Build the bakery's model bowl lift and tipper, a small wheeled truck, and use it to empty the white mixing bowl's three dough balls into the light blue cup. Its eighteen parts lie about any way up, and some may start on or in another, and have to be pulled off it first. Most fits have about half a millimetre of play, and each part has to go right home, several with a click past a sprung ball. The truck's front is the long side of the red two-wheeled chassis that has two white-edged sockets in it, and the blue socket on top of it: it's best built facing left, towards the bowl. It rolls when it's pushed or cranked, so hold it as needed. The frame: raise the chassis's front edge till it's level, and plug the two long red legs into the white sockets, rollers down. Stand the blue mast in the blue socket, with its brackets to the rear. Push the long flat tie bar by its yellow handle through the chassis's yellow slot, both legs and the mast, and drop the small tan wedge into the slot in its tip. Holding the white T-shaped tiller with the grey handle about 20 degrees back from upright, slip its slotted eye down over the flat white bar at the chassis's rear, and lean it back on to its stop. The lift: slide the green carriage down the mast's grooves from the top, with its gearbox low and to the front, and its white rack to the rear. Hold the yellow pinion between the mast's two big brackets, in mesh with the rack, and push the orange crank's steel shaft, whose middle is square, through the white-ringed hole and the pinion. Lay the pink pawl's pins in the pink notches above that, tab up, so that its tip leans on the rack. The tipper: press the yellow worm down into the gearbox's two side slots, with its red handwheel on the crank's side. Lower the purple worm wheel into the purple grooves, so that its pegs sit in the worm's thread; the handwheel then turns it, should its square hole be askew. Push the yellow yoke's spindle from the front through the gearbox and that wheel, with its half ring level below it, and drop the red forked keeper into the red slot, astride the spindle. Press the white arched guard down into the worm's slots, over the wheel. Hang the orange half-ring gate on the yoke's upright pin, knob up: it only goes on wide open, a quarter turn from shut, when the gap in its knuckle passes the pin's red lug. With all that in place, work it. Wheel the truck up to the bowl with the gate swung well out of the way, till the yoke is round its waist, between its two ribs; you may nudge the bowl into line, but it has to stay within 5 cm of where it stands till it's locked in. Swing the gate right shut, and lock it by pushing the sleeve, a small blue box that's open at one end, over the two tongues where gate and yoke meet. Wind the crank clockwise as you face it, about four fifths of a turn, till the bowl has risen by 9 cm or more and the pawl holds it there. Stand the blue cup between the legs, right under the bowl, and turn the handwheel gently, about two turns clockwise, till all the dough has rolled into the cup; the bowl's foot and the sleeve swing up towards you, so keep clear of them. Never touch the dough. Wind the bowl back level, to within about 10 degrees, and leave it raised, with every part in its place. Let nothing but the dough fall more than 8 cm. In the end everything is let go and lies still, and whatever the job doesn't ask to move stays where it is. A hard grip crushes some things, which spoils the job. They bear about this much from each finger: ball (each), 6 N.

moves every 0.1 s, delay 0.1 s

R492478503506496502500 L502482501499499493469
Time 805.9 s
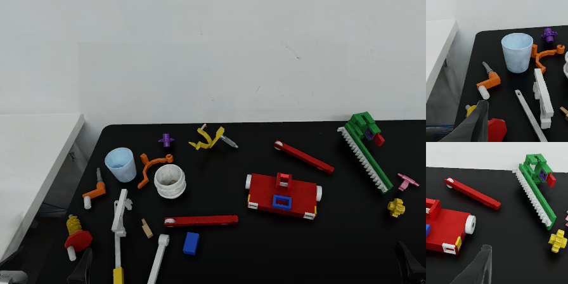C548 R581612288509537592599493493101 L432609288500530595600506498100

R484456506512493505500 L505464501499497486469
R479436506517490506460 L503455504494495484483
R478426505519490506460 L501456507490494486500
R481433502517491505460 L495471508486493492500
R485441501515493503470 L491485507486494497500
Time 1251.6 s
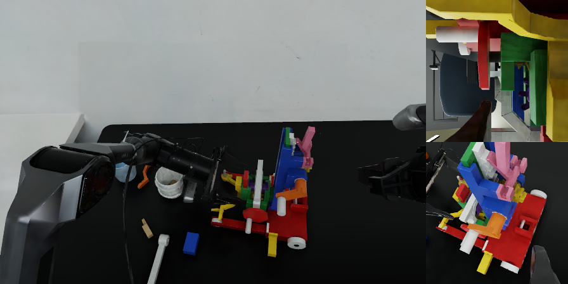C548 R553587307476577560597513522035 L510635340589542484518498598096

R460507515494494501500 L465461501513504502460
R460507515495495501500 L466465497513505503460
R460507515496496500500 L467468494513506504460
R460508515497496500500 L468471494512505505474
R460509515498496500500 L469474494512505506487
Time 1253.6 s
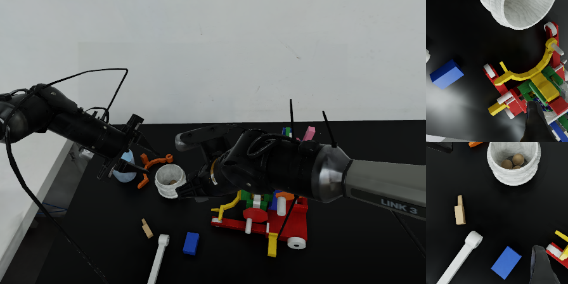C548 R487615320470588538589512544035 L461611338559580514546453575037

R464523497502496498500 L471488493512502511500
R465524496502496498500 L471488493511502512500
R466524494503496498500 L472488493511502512500
R467525493503496498500 L472488492511502512500
R467526493503496498500 L472487492511502512500
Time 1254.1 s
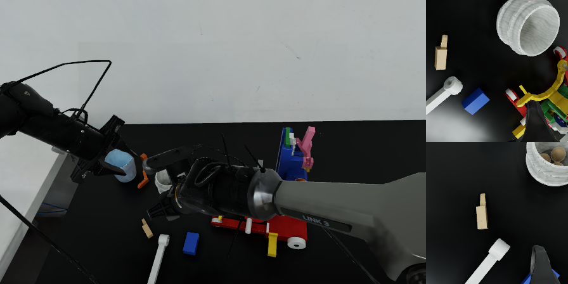C548 R473627318471588537587508549035 L450609336546586524557451566037

R468526492503496498500 L472487491510502513500
R469527491503496498500 L472487491510502513500
R470527490503496498500 L472487490510502513500
R471528489503496498500 L472487490510502513500
R473529489504496498500 L472487490509502513500
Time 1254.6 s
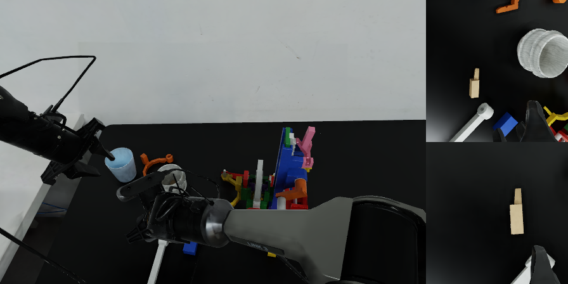C548 R461641314473588538584503554035 L439606333532589533568454557037

R482518493503497498500 L468484488510502516500
R491506497 L464482486511503518500
R497497501 L461481484512503520500
R500494503 L461480482511503521500
R501495502 L462479481510503522500
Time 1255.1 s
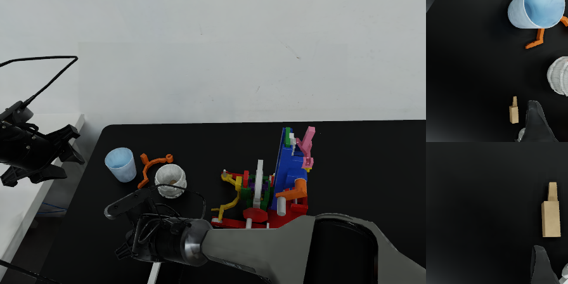C548 R455648311473588538582501557035 L425601328513589544580465548037

R501495502 L462478480510503522500
R501496502 L465478480509503521500
R501496501 L470480481508502519500
R500496501 L476483483506501516500
R500497501 L485488488504501510500
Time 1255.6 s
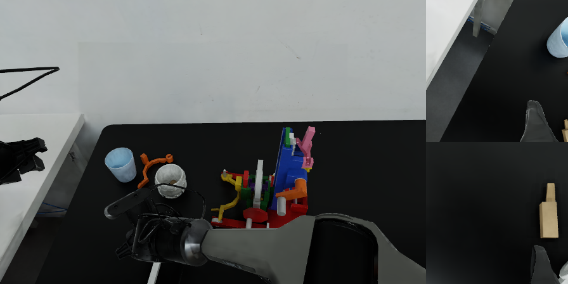C548 R455648312473588539582500557035 L411595322491584553590484541037

R500497500 L489489490504500508500
R500497500 L490490490504500507500
L490489490504500507500
L491490491503500507500
L493491492503500506500
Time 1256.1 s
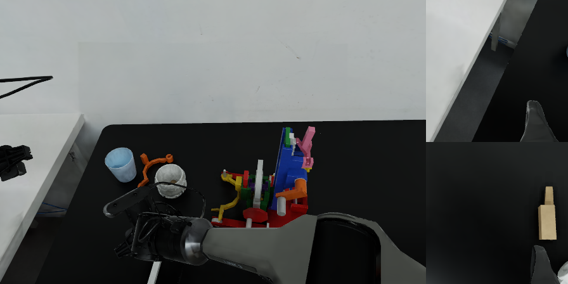C548 R455646312473588539582500557035 L406592318482581556592493539037

L493491492503500505500
L493491492503500505500
L493491492503500505500
L496493494503499504500
L498494496503499502500
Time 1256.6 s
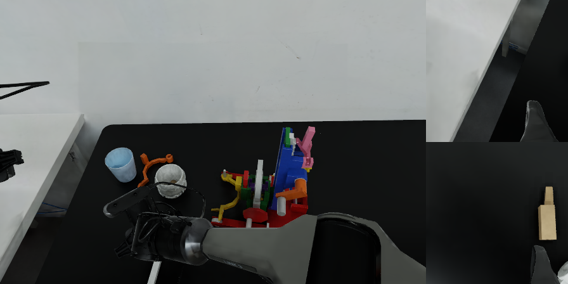C548 R455646312473588539582500557035 L404590316478579557592499538037

L499495497503499501500
L500495497503499500500
L501496497
L501496497
L501496498
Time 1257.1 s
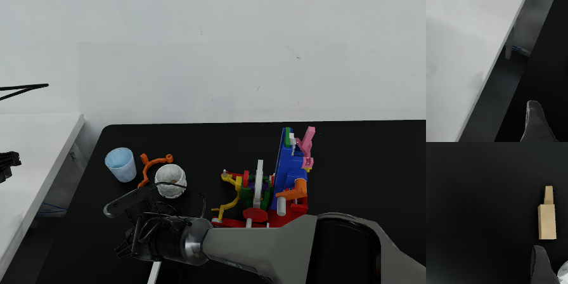C548 R455647312473588539582500557035 L403590315476578558592500538037

L500498499
hold
hold
hold
hold
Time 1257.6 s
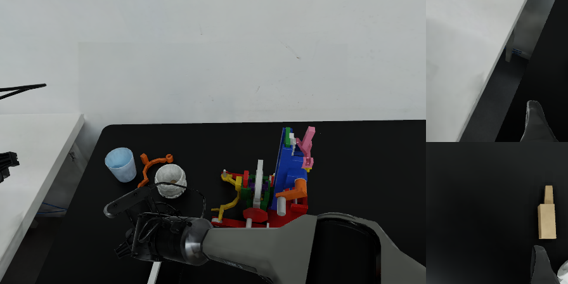C548 R455647312473588539582500557035 L403589315476577558592500539037

R496510504
R493517507
R491522509
R492520508
R493517509
R493513509
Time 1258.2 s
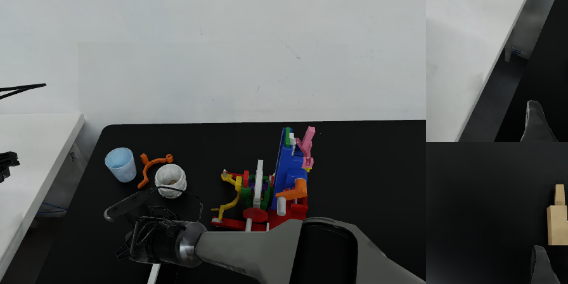C548 R453652313474588539582499557035 L403589315476577559592499539037

R493511509
R494510508
R494509508
R495507506
R495507506
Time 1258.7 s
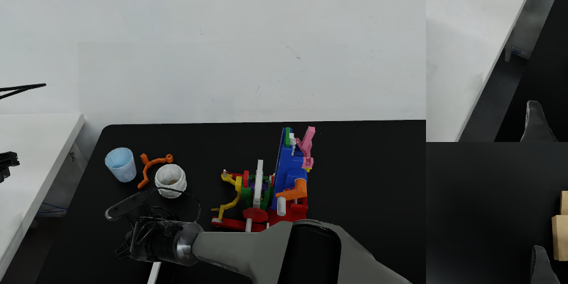C548 R452656315474588539583499556035 L403589315476577559592499539037

R495508506
R495507505
R497506504
R497504503
R497503503
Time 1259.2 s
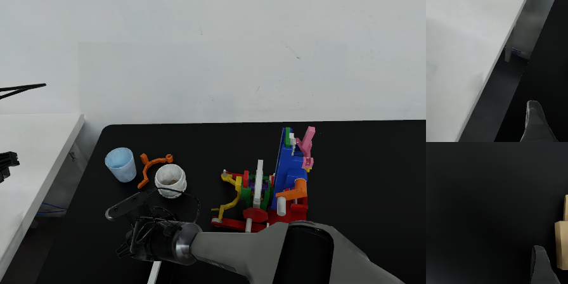C548 R451658316474588539583499556035 L403589315476577559592499539037

R497503503
R498503503
R498502502
hold
hold
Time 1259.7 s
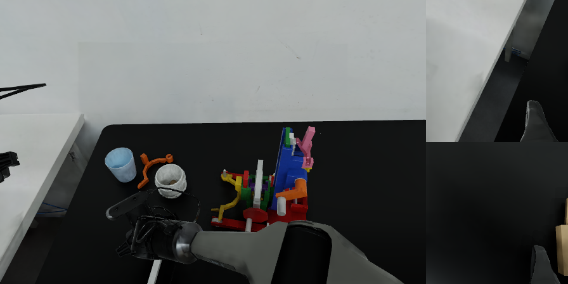C548 R451658317473588539582500557035 L403589315476577559592499539037

hold
hold
hold
R500500500500500501465
R500500500500500501465
R501500500500500500480
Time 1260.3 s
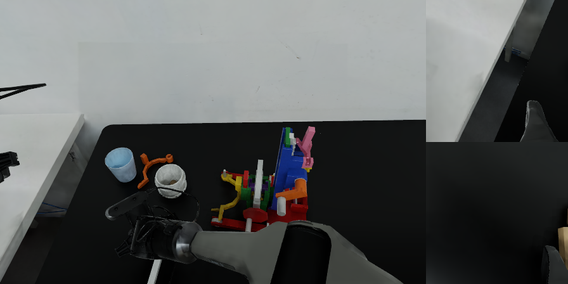C548 R450658317472588539582500557017 L403589315476577559592499539037

R502501500500500500488
R503501500500500499488
R502500500500500500488
R502492499
R502483500
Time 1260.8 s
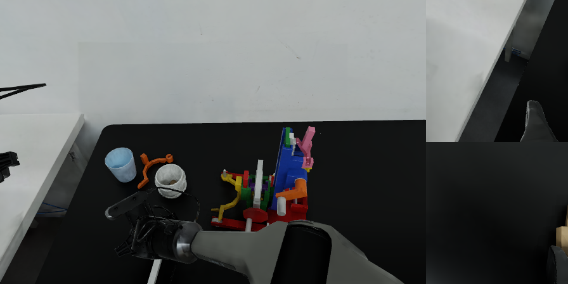C548 R450658317472588539582501557013 L403589315476577559592499539037

R501475500
R501469501
R500476501
R500485501
R499491501
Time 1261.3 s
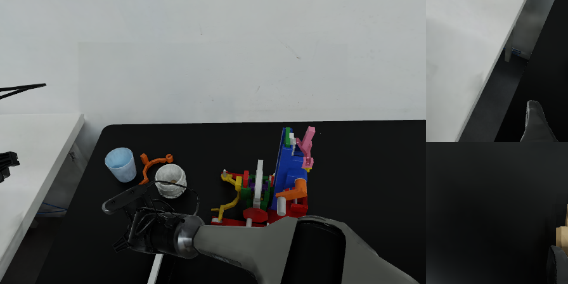C548 R451652317472588539582501557013 L403589315476577559592499539037

R499493501
R499493501
R499492501
R498493501
R498494501
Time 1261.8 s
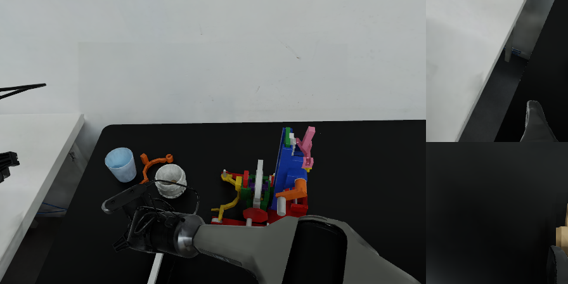C548 R451651317473588539582500557013 L403589315476577559592499539037

R499497501
hold
hold
hold
R499497495494503504490
R498493491488505509490
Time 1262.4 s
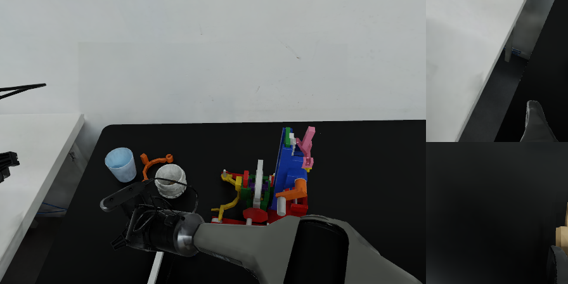C548 R451650317472588539582501557013 L403589315476577559592499539037

R498488491483507512490
R499485494482509514490
R501482501483510515490
R504480506484511515490
R507477514485512515490
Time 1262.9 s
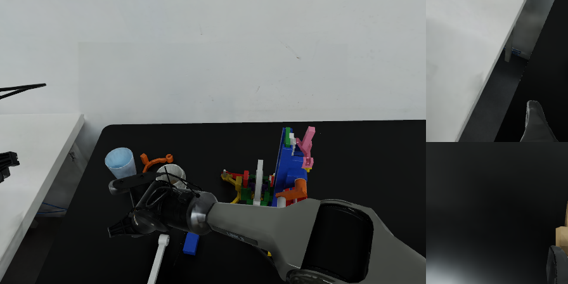C548 R451643315461589523586526543013 L403589315476577559592499539037

R510475519486513515490
R515474525487514515490
R518473529488515515490
R523472534489516514490
R527471537489517514490
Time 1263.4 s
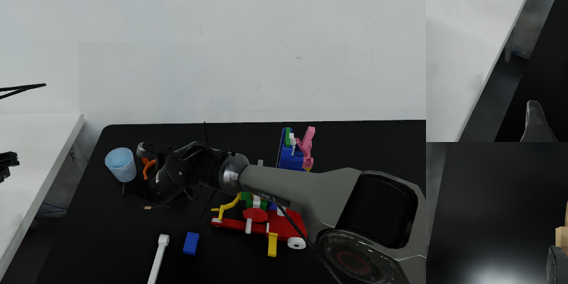C548 R456631325447584516585550519013 L403589315476577559592499539037

R528474535491515512490
R529479531491513511490
R528483526492511509490
R528486524492511508490
R529487523493511508490
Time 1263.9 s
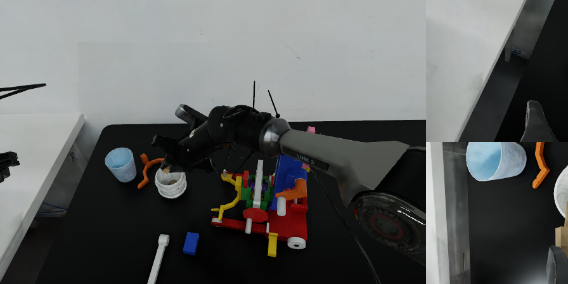C548 R468619340437575519576565495013 L403589315476577559592499539037

R530487523493511508490
R522492516495507505490
R523493515495507505490
R526492516494508505490
R530490518493509507490
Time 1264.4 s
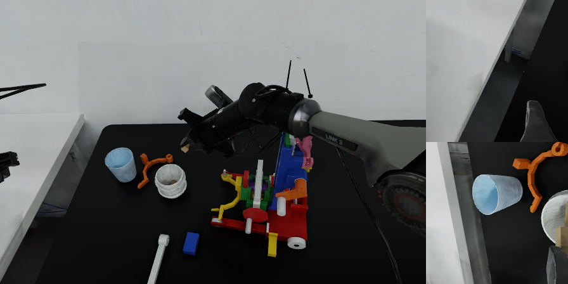C548 R479613350433571523568571480013 L403589315476577559592499539037

R524493515495507505490
R526495515495508505490
R529495515494508505490
R532494515493509506490
R526496512494507505490
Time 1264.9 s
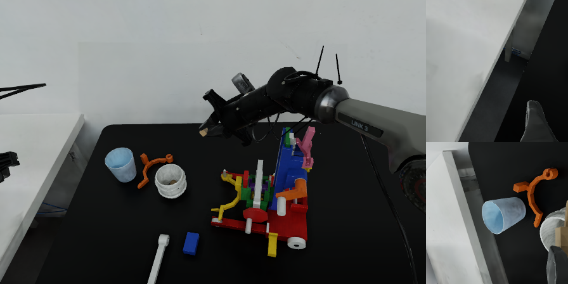C548 R490608358430566527558574468013 L403589315476577559592499539037

R528497511494508506490
R531498511493509506490
R535498512492509507490
R527499510494507505490
R529500508493508506490
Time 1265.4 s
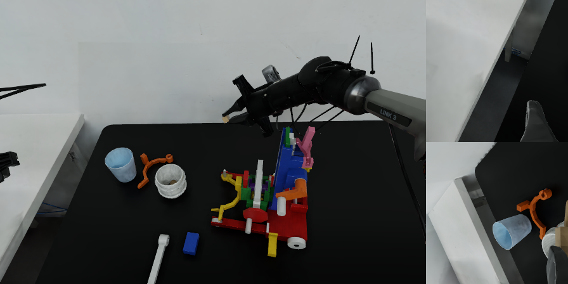C548 R504605365429563531547576456013 L403589315476577559592499539037

R532501508491509507490
R535501507490510508490
R540504508488511509490
R541507507487512510490
R532507503488510509490
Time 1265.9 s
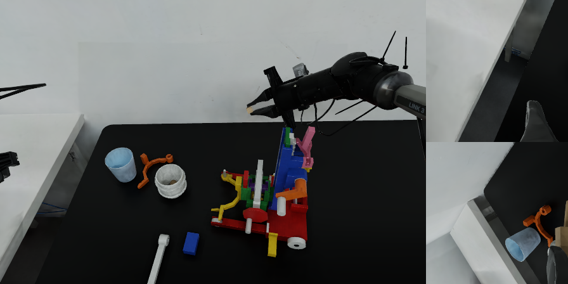C548 R519604370428559536533575443013 L403589315476577559592499539037

R532511501486510510490
R533514499484511512490
R532520496481511513490
R530525495480511514490
R522531491478510514490
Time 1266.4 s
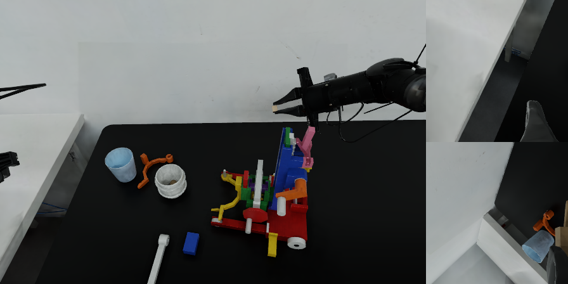C548 R534606372425555538513567427013 L403589315476577559592499539037

R517534489477509514490
R510537486476508514490
R506537484476507513490
R500538482475506513490
R496539480475506513490
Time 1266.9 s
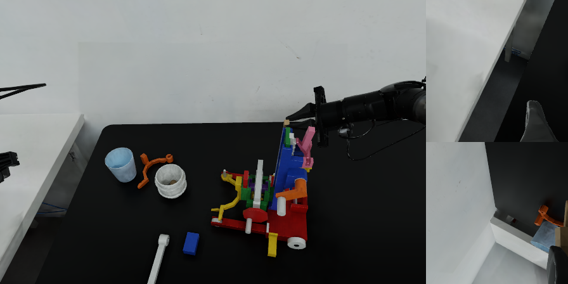C548 R542617368421551533493546411013 L403589315476577559592499539037

R492540478475505513490
R489540477475505513490
R491529482481503509490
R491525483483503508490
R490523483484502507490
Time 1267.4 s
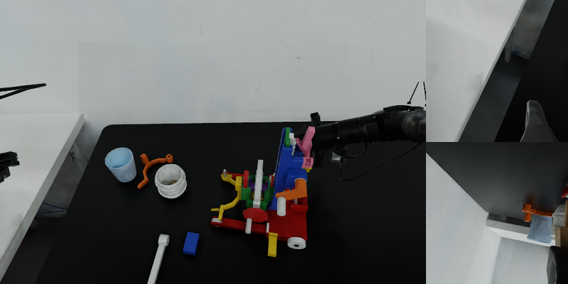C548 R540629362416548525483520404012 L403589315476577559592499539037

R488524482484502507490
R489522483485501506490
R491520487489501505490
R492518490492500504490
R493518492494500503490
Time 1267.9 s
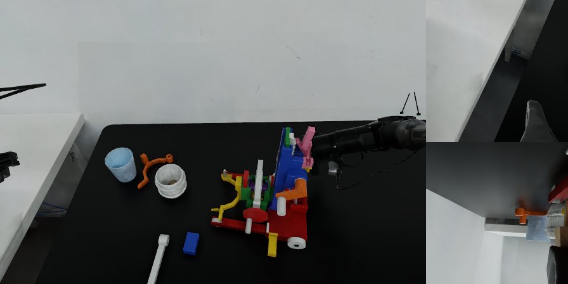C548 R539635359414546522479506402012 L403589315476577559592499539037

R494515492495500502490
R494514493496499502490
R495515493496499502490
R495516494496499501490
R495515494497499501490
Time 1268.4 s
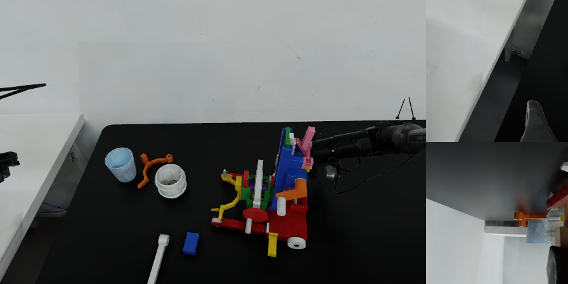C548 R538639359413545521478504402012 L403589315476577559592499539037

R495512495497499501490
R495509495
R495508496497500501490
R495507496
R495507496
R496507496
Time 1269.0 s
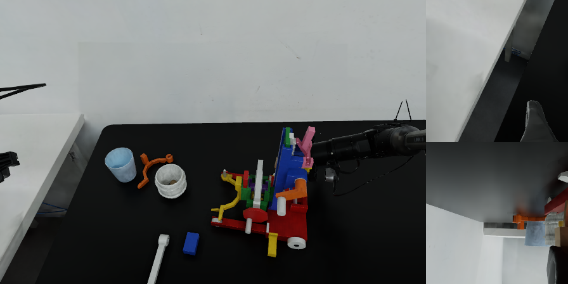C548 R538640358413545520479503402012 L403589315476577559592499539037

R497506496
R498504497
R499503497
R499502498
hold
